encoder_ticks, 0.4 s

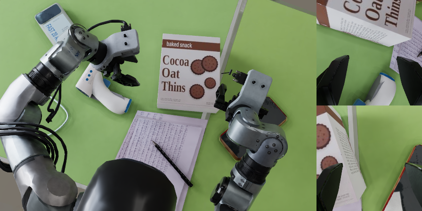R joints -51 -8 -20 1 95 91 -82, 340 -114 94, 56 10 -82, -4 -99 -14, 73. L joints -62 60 -40 12 -39 49 -64, 306 124 90, 7 -68 -73, -84 -43 32, 58. Camera 118 -6 966, 15 6 -99, 36 -93 0
1467,1956,1824,2056,3126,3085,1116,73,1345,2732,1593,2189,1608,2611,1324,58

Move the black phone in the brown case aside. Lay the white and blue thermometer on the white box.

1645,1910,2000,1825,3108,2736,1022,79,1302,2790,1496,2205,1799,2247,1130,64
